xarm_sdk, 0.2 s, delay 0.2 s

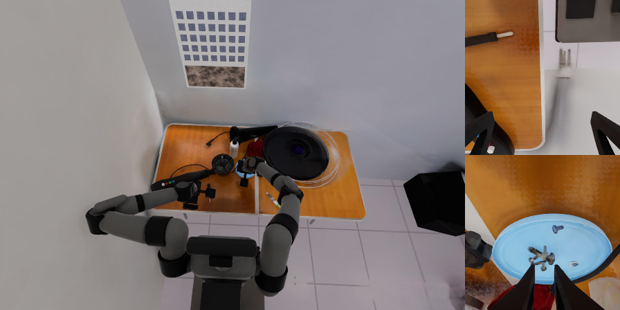R 546 -83 39, 33 -5 -94, 13 99 -1, 17. L 295 173 174, -3 -1 -100, -100 0 3, 89. Camera -117 -32 1300, 51 3 -86, 5 -100 0
right.set_servo_cartesian([546.4, -82.9, 39.2, -179.5, 19.8, 172.8])
right.set_gripper_position(164)
left.set_servo_cartesian([294.7, 173.4, 174.1, 178.3, -0.8, -90.2])
left.set_gripper_position(844)

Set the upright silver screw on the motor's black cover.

right.set_servo_cartesian([546.4, -82.5, 30.0, -179.6, 20.2, 172.4])
right.set_gripper_position(174)
